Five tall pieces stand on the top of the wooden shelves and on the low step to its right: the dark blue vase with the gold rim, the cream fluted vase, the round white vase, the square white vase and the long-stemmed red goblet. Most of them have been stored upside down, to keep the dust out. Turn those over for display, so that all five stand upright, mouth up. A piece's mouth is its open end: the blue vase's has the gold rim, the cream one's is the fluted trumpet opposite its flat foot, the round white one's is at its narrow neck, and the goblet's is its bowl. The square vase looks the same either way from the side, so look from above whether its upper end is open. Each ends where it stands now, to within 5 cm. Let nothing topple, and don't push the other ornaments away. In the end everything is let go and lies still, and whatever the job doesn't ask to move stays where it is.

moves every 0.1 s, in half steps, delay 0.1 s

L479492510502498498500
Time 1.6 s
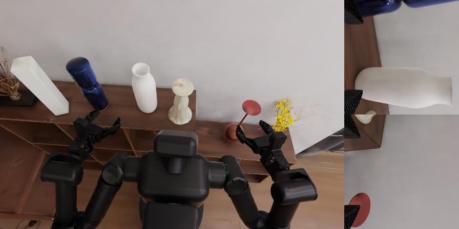C560 R588699359480526595598501521106e598736249 L425701371535526590593501463106e402726249

L458486521506494496500
L437478531510492495500
L429474537513492493500
L423470538515490491500
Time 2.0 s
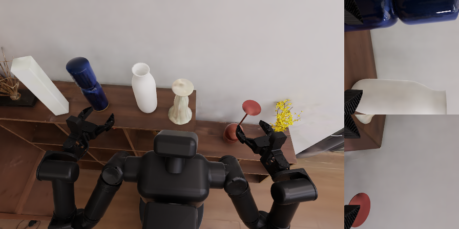C560 R588699359480526595598501521106e598736249 L415698376531521593595502468106e400728252

L421472538517488491500
L421474534519488493500
L425476532519490493500
L438480527516492495500
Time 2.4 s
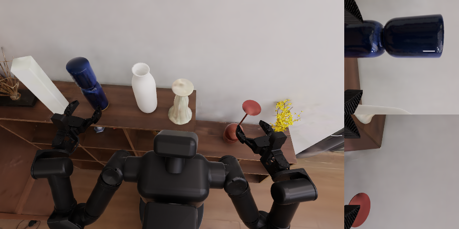C560 R588699359480526595598501521106e598736249 L398693384523508597597501477106e399733258

L448484522514494495500
L473490512508496497500
L494496504
hold
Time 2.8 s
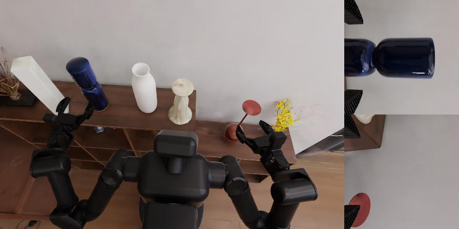C560 R588699359480526595598501521106e598736249 L390690387519500598598500481106e399736262

hold
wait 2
L503500514
L506498531
L514498557
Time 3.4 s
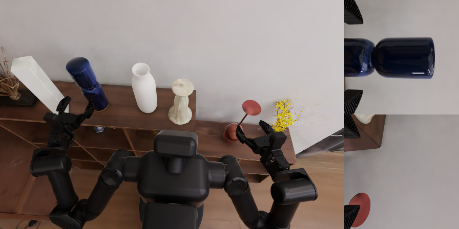C560 R588699359480526595598501521106e598736249 L390690389519500598598500481106e397736264

L516498577
L520502582
L518502578
L513502561
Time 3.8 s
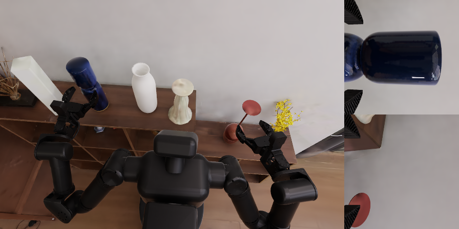C560 R588699359480526595598501521106e598736249 L393689404518500598598501482106e389733273

L510502549
L506502533
L504502520
L499500510500500500460
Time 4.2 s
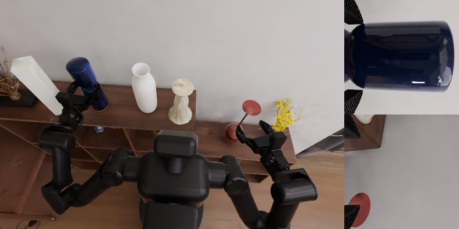C560 R588699359480526595598501521106e598736249 L395689413519500598598500481106e385731279

L500500504500500500460
L498500502500500500460
L498500502500500500460
L500498500502500500460
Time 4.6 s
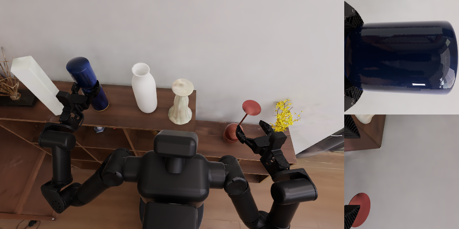C560 R588699359480526595598501521106e598736249 L395690413519500598598500481076e384731280

L500498500502500500460
L500498500500500500460
hold
hold
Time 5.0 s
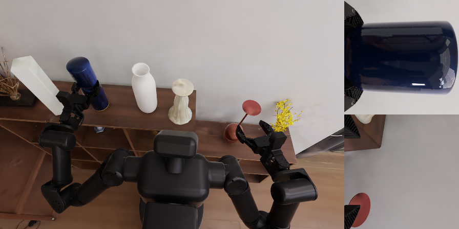C560 R588699359480526595598501521106e598736249 L395690414519500598598500481076e384731280

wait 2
L504490500503500508490
L510482503505502518490
L522470506509502535490
L530458506512502547490
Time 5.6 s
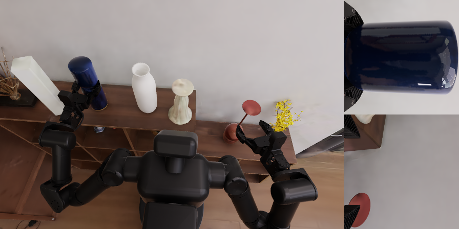C560 R588699359480526595598501521106e598736249 L396689414520501598598510480075e383729280

L535460509516504557490
L531468510517502565490
L527484512515500569490
L531494514514500573490
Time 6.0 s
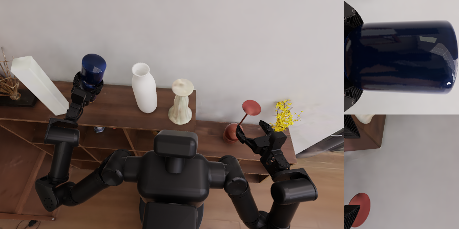C560 R588699359480526595598501521106e598736249 L401682416520500598584552483075e379723280

L527502514514500577490
L525510512514500579490
L521512510516500581490
L517512507516500581490
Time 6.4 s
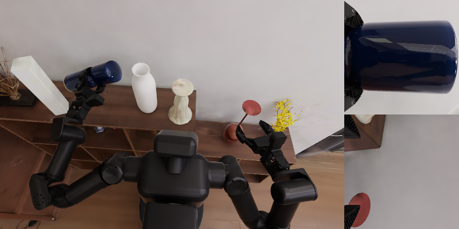C560 R588699359480526595598501521106e598736249 L405683419520500598540591492075e376714278

L506514504516498581490
L498514502516496581490
L488514497518496582490
L484512495518496582490
